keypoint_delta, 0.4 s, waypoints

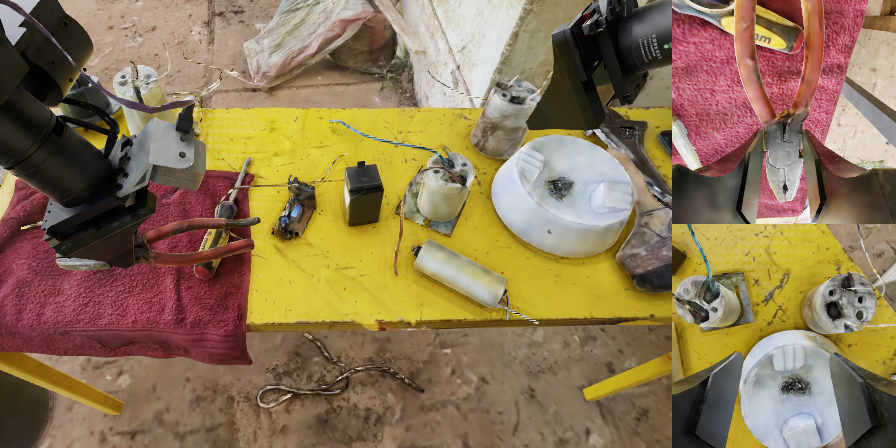R 252 328 383, -55 71 44, 63 1 77, 71. L -210 404 231, 40 92 -1, 18 -10 -98, 32. Camera 479, 2 84 54, 100 -3 0

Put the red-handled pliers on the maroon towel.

R500500500497500497503500503 L419486504501501547507495484
